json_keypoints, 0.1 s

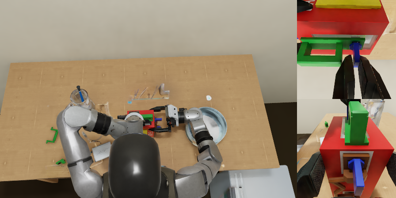R 259 -47 116, 0 99 -13, 100 0 -2, 72. L 260 15 161, 50 0 -87, -1 100 -1, 6. Camera -42 -15 1046, 39 -3 -92, -4 -100 1
{"right": {"points": [259.2, -165.9, 131.4, 213.3, -46.8, 117.3, 305.3, -47.0, 115.3]}, "left": {"points": [199.6, 15.6, 264.8, 259.5, 28.2, 160.8, 259.7, 2.4, 161.0]}}

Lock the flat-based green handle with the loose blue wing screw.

{"right": {"points": [259.4, -165.9, 131.5, 233.6, -46.8, 116.9, 285.4, -46.9, 115.8]}, "left": {"points": [199.6, 18.8, 263.7, 260.1, 24.8, 159.8, 259.0, 4.8, 159.9]}}
